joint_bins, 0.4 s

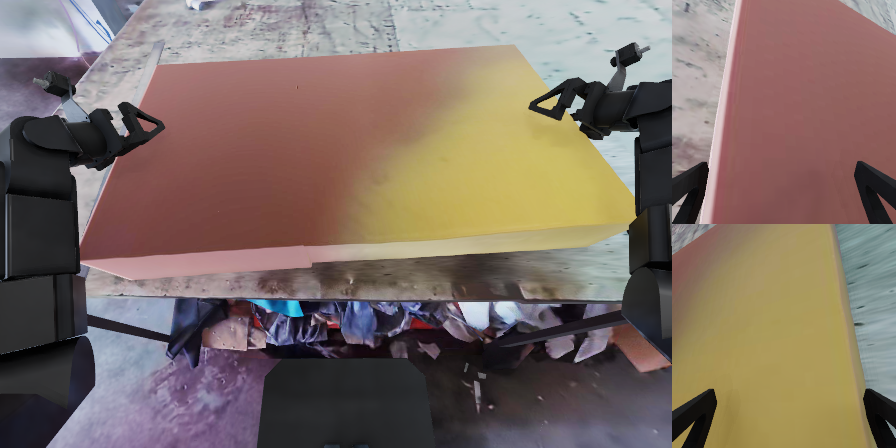R joints -34 31 -6 -61 -53 17 64, 699 -417 131, 70 36 -61, 7 -89 -44, 100. L joints 19 -30 11 85 53 2 -63, 636 405 137, 77 -24 -59, 7 -89 45, 100. Torso joints 0. Base. Camera 221 24 503, 50 1 -86, 0 -100 -1

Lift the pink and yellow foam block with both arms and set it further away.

128 124 129 126 126 128 130 255 129 133 122 130 129 126 125 255 128 128 128 128
